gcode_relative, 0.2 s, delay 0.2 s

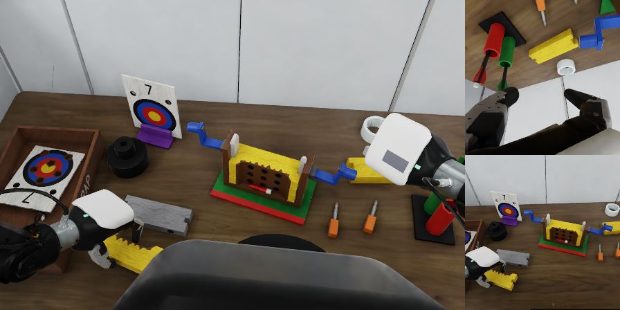R 437 -247 235, 52 -34 -78, 55 84 1, 56, tips -5 102 187, -5 177 181, -14 122 115, -33 124 111, -52 128 109. L 351 247 40, -14 -16 -98, 81 -59 -2, 47, tips 10 109 183, 8 174 178, 17 123 114, 36 124 110, 55 128 108. Camera -3 21 815, 61 2 -79, 4 -100 0

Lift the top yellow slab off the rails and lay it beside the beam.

T1 G91 G1 X0.0 Y0.0 Z0.0 A0.0 B0.0 C0.0 S61.6
T2 G91 G1 X0.4 Y0.6 Z-6.4 A0.0 B0.0 C0.0 S24.5
